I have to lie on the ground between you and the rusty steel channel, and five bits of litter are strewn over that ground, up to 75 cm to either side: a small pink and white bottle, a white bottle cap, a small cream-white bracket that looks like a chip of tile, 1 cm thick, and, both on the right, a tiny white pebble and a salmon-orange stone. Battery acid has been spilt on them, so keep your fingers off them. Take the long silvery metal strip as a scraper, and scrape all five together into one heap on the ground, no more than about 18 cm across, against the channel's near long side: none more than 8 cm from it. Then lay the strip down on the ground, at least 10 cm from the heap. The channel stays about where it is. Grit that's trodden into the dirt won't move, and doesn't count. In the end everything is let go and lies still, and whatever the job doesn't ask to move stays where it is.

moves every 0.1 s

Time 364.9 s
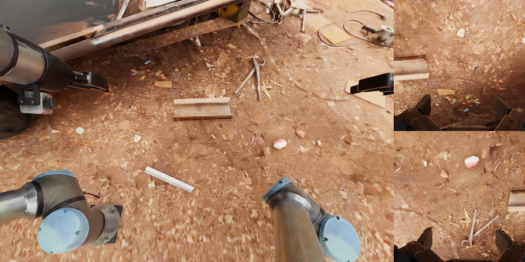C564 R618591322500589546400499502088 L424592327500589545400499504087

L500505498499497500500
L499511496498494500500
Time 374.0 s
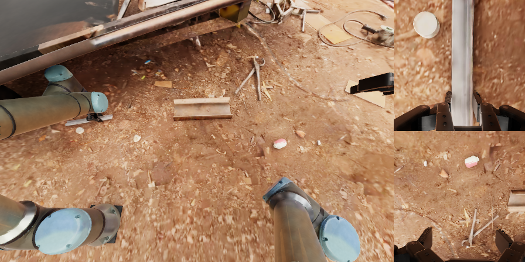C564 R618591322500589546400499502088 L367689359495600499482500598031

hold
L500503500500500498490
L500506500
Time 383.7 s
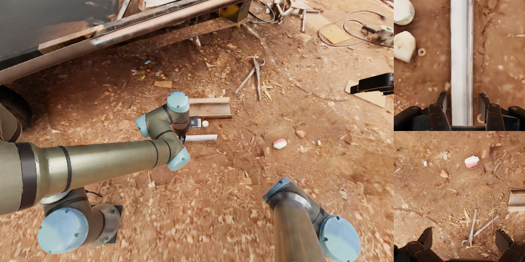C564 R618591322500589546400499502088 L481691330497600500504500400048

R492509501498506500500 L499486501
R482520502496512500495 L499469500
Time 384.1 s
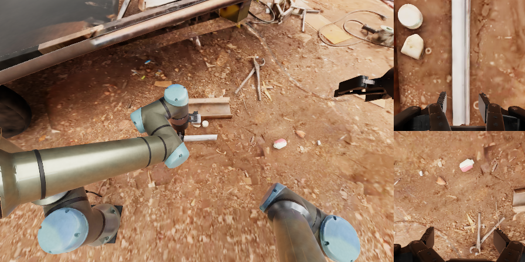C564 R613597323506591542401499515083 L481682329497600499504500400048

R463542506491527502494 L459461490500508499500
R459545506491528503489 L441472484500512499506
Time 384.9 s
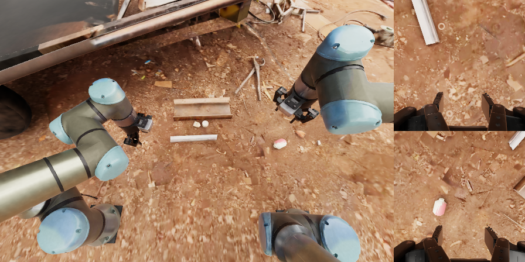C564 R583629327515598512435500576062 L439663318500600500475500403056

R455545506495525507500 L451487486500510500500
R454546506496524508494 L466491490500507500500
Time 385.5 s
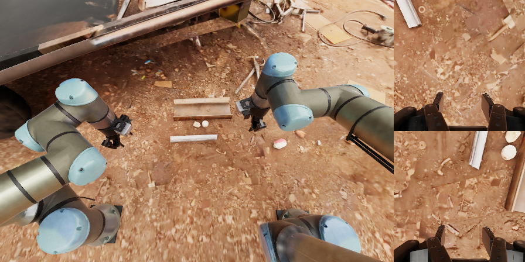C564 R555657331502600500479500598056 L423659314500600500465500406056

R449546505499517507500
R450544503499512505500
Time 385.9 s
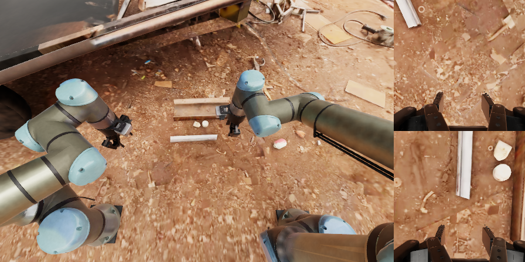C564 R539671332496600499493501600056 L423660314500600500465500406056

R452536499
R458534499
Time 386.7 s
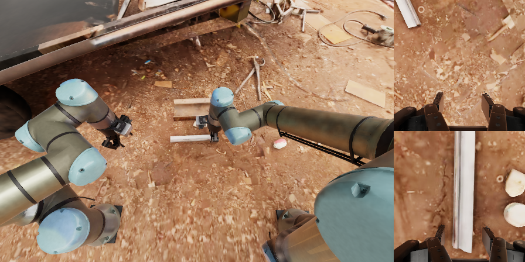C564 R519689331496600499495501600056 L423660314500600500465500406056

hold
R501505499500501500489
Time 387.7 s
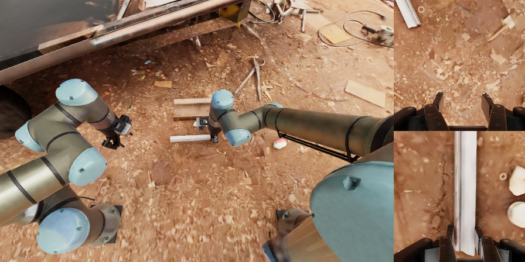C564 R520692331496600500496500600031 L423660314500600500465500406056

R501500500500500500470
R500493500500500502490
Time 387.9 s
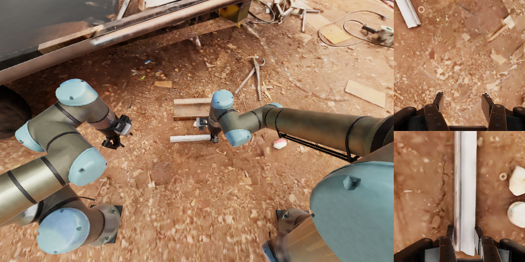C564 R520692331496600500496500600031 L423660314500600500465500406056

R500485500500500503490
R507471502500496506490
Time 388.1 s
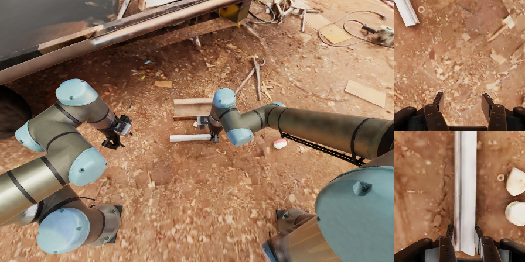C564 R520690331494600499496500600031 L423660314500600500465500406056

R515462504499492508490
R535472510499481508490
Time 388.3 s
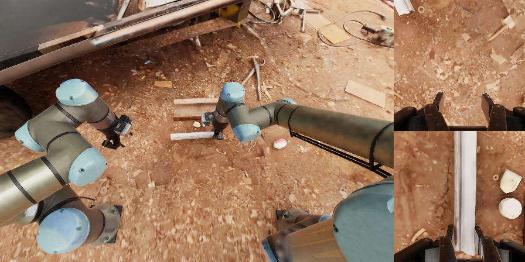C564 R523682332488599498488501599031 L423660314500600500465500406056

R551488514499473506490
R562500516499468504490
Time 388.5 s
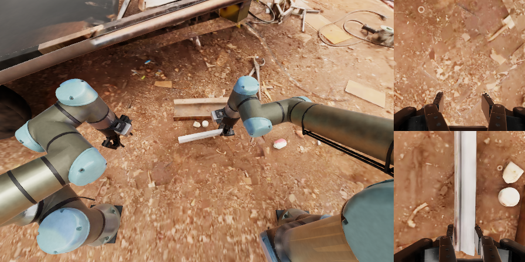C564 R533681335485599495470501595031 L423660314500600500465500406056

R562499516499468504490
R561498516499468503490
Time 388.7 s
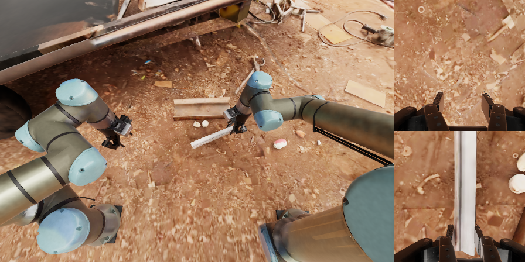C564 R542681337485598492456501590031 L423660314500600500465500406056

R562498518499468503490
R562498517499468502490
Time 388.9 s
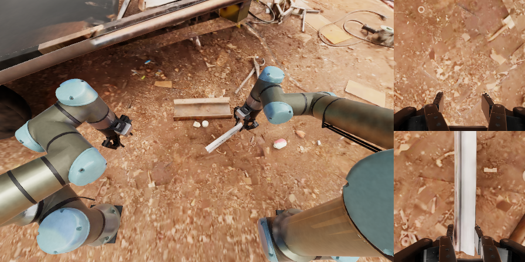C564 R556680341485598487434500575031 L423660314500600500465500406056

R563500517498468502490
R562500516498468501490
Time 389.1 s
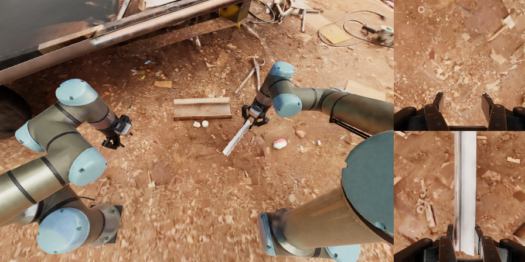C564 R568680344487598483420500560031 L423660314500600500465500406056

R563500517499468500490
R563500516499468500490
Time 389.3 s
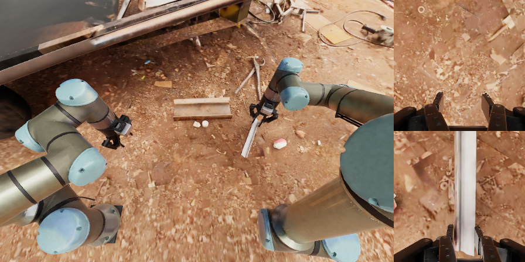C564 R579680347491598480409500542031 L423660314500600500465500406056

R563500517499468500490
R563500517499468500490
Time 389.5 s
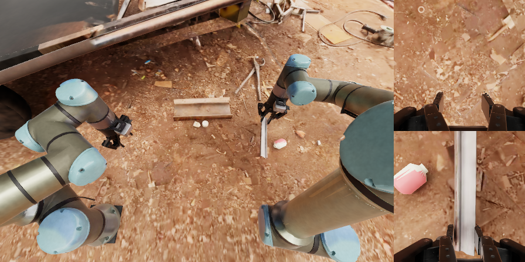C564 R588680349494597478404500528031 L423660314500600500465500406056

R563500517500467500490
R563500516501467500490
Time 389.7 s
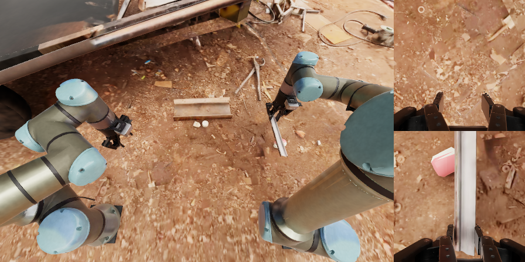C564 R600680352499597477400500507031 L423660314500600500465500406056

R563500517501467500490
R563500517502468501490
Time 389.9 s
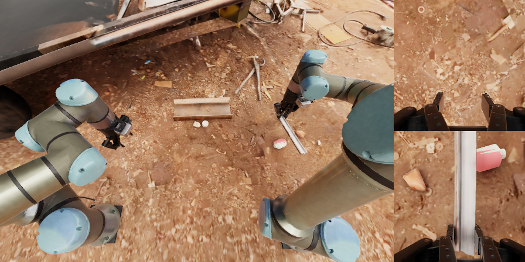C564 R611680355503598479401500485031 L423660314500600500465500406056

R563500518502468501490
R562501517502469501490
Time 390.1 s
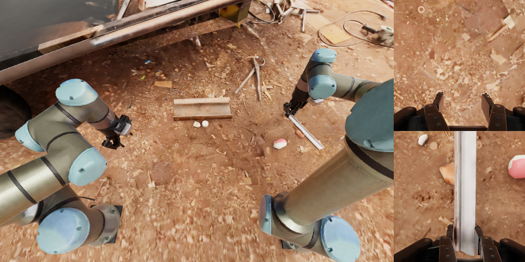C564 R625680359507598482408500461031 L423660314500600500465500406056

R562502517502469501490
R543513512506478503490
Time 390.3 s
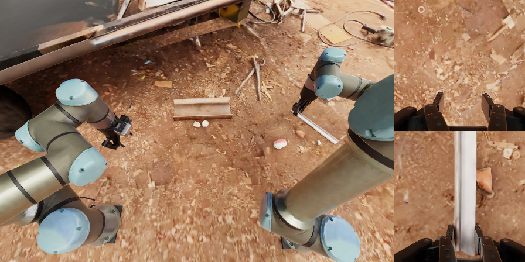C564 R636681362510598485417500444031 L423660314500600500465500406056

R524524507510487506490
R506527502509496507490
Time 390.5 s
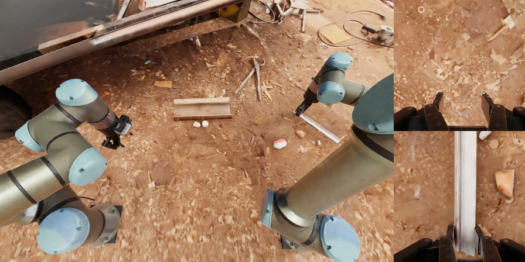C564 R639685363508599490421500439031 L423660314500600500465500406056

R503521501507499506490
R500510500503500503490
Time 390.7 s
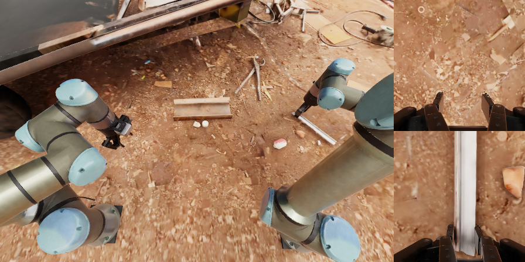C564 R640689363504600495421500438031 L423660314500600500465500406056

R500504499
hold
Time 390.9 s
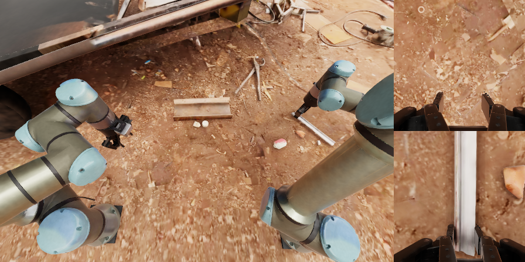C564 R640690363502600496421500438031 L423660314500600500465500406056

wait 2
R501503501501500501490
R500506501
R498506498502503501490
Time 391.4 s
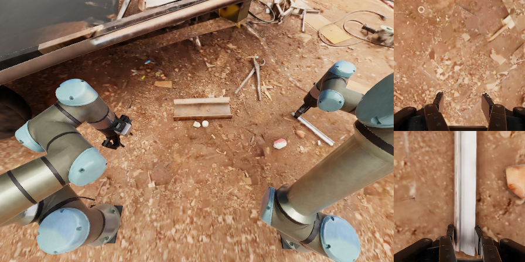C564 R640690363502600497421500438031 L423660314500600500465500406056

R494504494501505501490
R490501489501511501490
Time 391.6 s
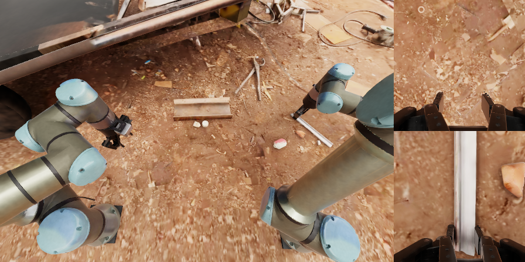C564 R638692362501600498419500442031 L423660314500600500465500406056

R488499487501514500490
R484499485501519500490
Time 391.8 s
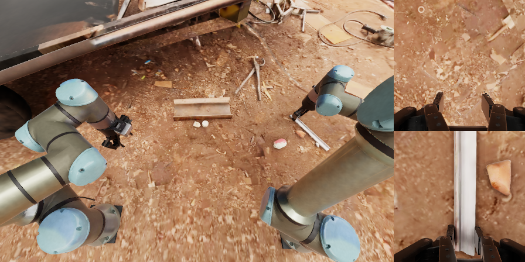C564 R637692360501600498415500448031 L423660314500600500465500406056

R481499486501520500490
R477499487500521500490
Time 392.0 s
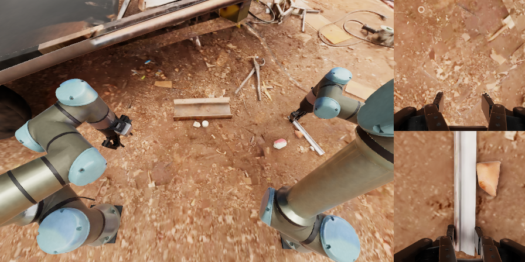C564 R632692356500600498408500462031 L423660314500600500465500406056

R475499488500519500490
R471499490501517500490
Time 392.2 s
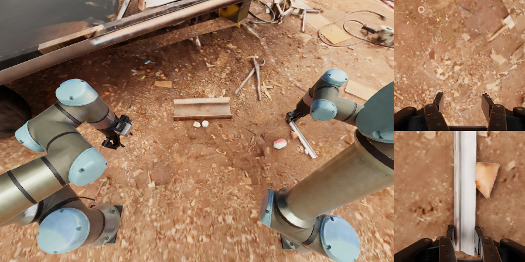C564 R628692354500600498404500473031 L423660314500600500465500406056

R469499491501515500490
R465498493501512500490
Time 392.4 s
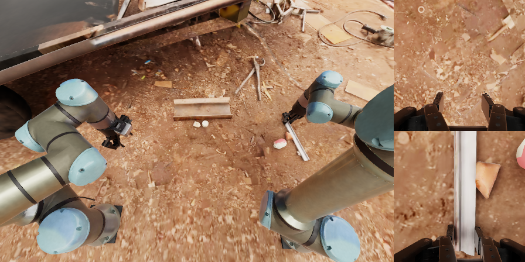C564 R623692353500600499402500481031 L423660314500600500465500406056

R463499493500510500490
R461499494501507500490
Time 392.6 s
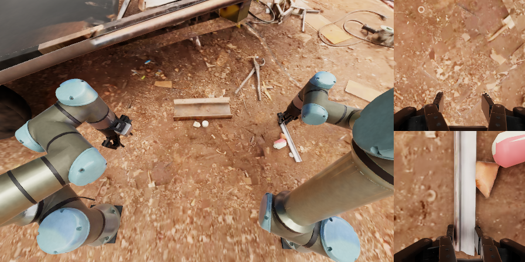C564 R615692351500600498401500488031 L423660314500600500465500406056

R460499495501505500490
R460499496501503500490
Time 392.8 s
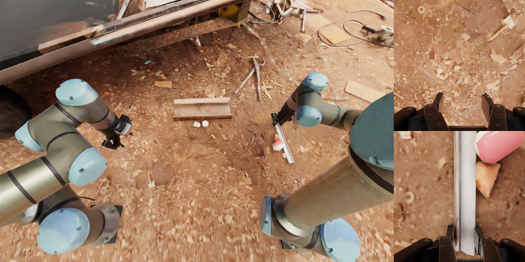C564 R608692351500600499400500491031 L423660314500600500465500406056

R460499496
R460499496500502500490
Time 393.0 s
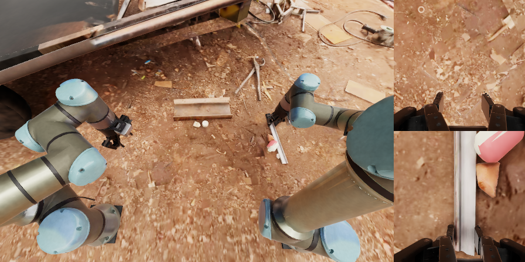C564 R600692350500600499400500492031 L423660314500600500465500406056

R460499496501502500490
R459500496501503500490
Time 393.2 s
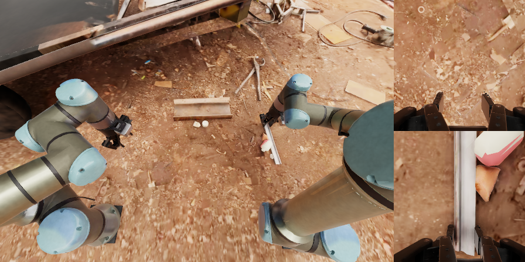C564 R593692349500600499400500494031 L423660314500600500465500406056

R460499496501503500490
R460499496500505500490
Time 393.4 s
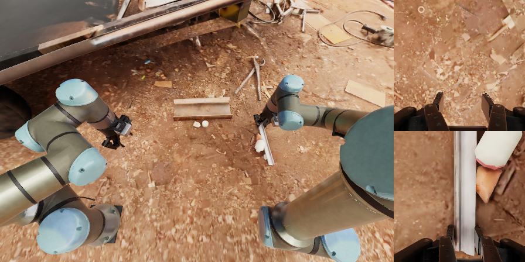C564 R585692348500600500400500496031 L423660314500600500465500406056

R461499497500506500490
R461499498501508500490
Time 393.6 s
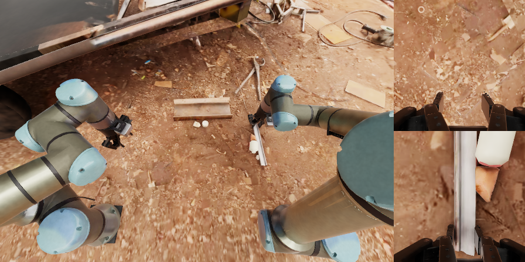C564 R578691348500600500400500500031 L423660314500600500465500406056

R462500498501509500490
R468500498501510500490
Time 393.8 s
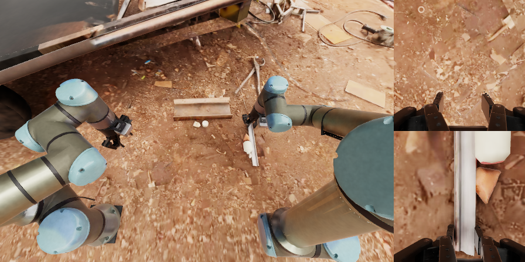C564 R571691347500600501400500506031 L423660314500600500465500406056

R474500499500511500490
R483501499500509500490
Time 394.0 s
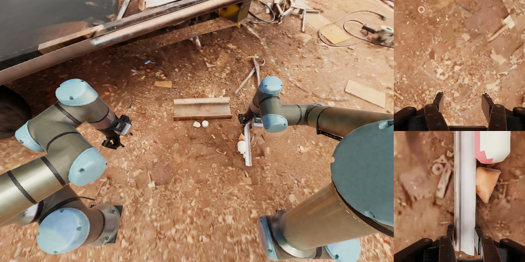C564 R567691347500600501401500513031 L423660314500600500465500406056

R488501499500507500490
R495501499500503500490
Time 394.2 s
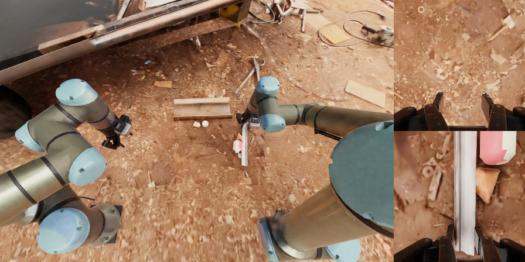C564 R565691347500600501401500516031 L423660314500600500465500406056

R498500500
hold
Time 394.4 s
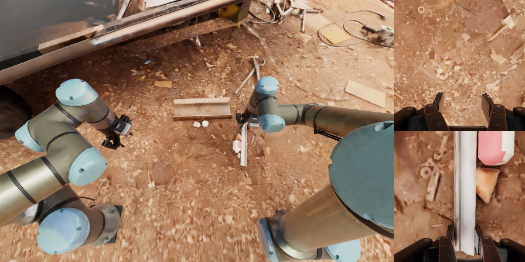C564 R565691347500600501401500517031 L423660314500600500465500406056

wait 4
R496500501500499500490
R492500501500498500490
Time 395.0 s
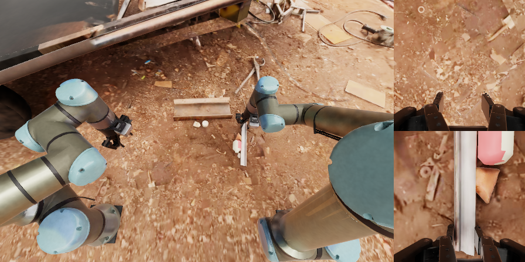C564 R564691347500600501401500516031 L423660314500600500465500406056

R482500502500495500490
R476500503500493500490
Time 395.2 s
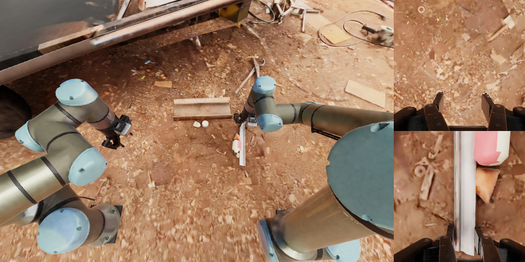C564 R561691348500600501401500513031 L423660314500600500465500406056

R469500503501491500490
R467500503501491500490
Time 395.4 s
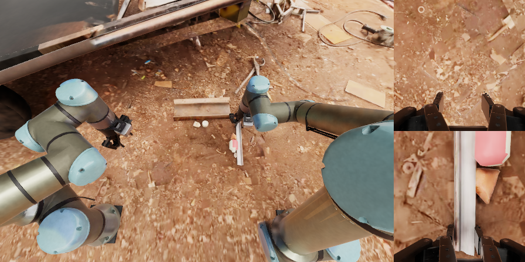C564 R555691348500600501400500507031 L423660314500600500465500406056

R464500502500492500490
R463500502500493500490
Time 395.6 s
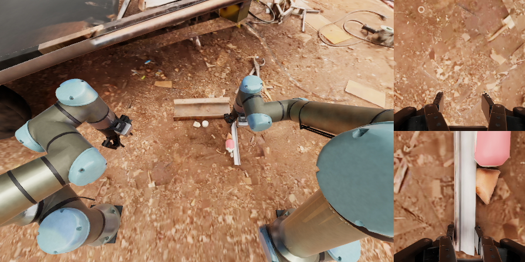C564 R550691349500600501400500503031 L423660314500600500465500406056

R462500499500496500490
R462500498
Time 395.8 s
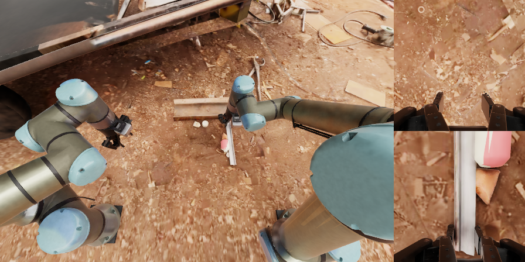C564 R542691349500600501400500500031 L423660314500600500465500406056

R465500496500505500490
R467501495500510500490
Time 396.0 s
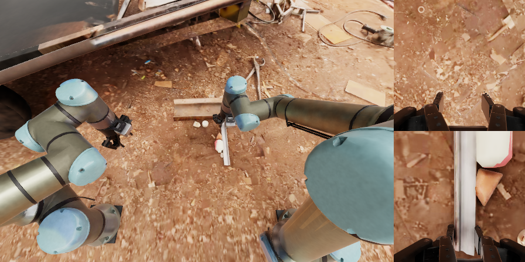C564 R536691348500600501400500501031 L423660314500600500465500406056

R476501494500517500490
R482500494501521500490
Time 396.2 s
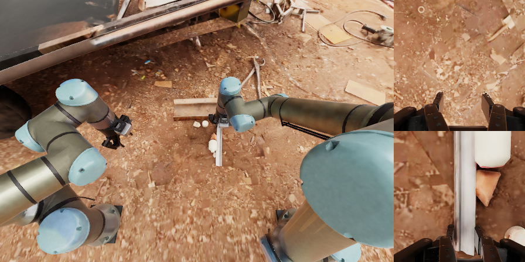C564 R531691347500600501401500514031 L423660314500600500465500406056

R490500493501524500490
R492500493501524500490
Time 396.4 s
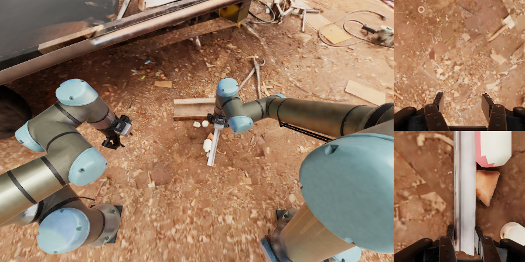C564 R529691346501600502403500526031 L423660314500600500465500406056

R496500492500524500490
R497499493500524500490
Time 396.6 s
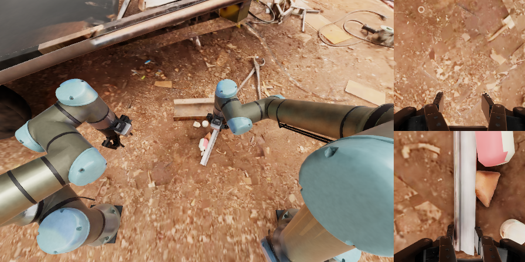C564 R528692345501600502410500544031 L423660314500600500465500406056

R497498492500525500490
R497499492500525500490
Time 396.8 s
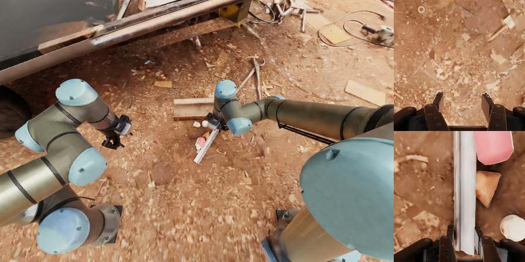C564 R528692343501600501418500558031 L423660314500600500465500406056

R497499491501525500490
R497499491501524500490
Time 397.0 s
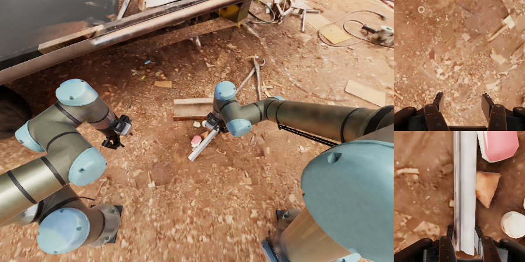C564 R527692342502600501428500570031 L423660314500600500465500406056

R495498492501525500490
R494498493500525500490
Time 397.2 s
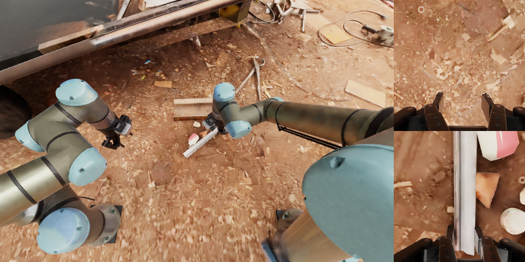C564 R526692340502600501441500580031 L423660314500600500465500406056

R494499493500525500490
R494498495500524500490
